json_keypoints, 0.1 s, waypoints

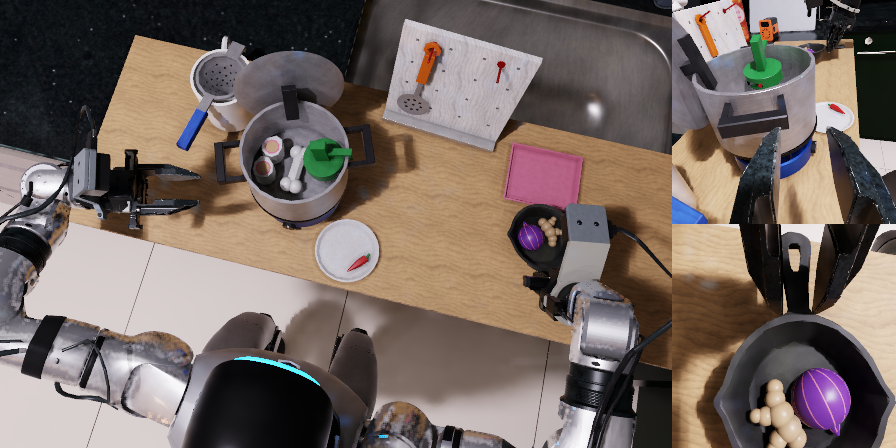R 268 -292 55, 38 10 -92, -26 97 0, 20. L 225 185 157, 30 -96 -1, -95 -30 -7, 29. Camera 66 -52 848, 24 7 -97, 29 -96 0
{"right": {"points": [222.5, -303.7, 165.6, 273.5, -311.3, 55.4, 263.4, -272.9, 55.2]}, "left": {"points": [189.8, 299.8, 157.8, 202.0, 178.0, 155.2, 248.7, 192.5, 158.4]}}

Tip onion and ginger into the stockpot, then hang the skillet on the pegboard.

{"right": {"points": [223.2, -303.1, 169.8, 275.2, -299.7, 61.2, 269.9, -280.4, 61.2]}, "left": {"points": [188.5, 301.8, 159.1, 202.1, 180.1, 154.8, 249.6, 195.6, 158.4]}}
